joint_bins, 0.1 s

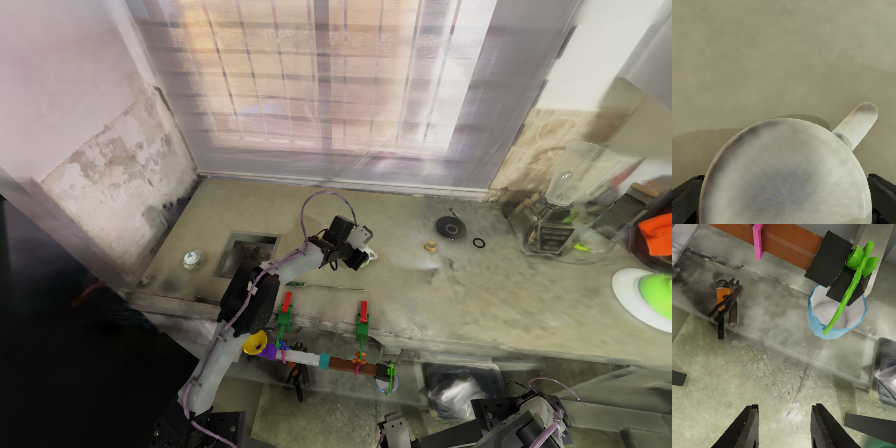R joints 113 130 62 -33 42 104, -18 -74 -56, 67 14 -73, 23 -97 3, 23. L joints -39 146 117 -19 10 10, 482 -36 50, 41 -56 -72, -81 -59 0, 68. Camera -79 64 875, 64 -3 -77, -4 -100 0

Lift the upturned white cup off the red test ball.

128 128 128 128 128 128 66 129 126 135 119 128 128 154
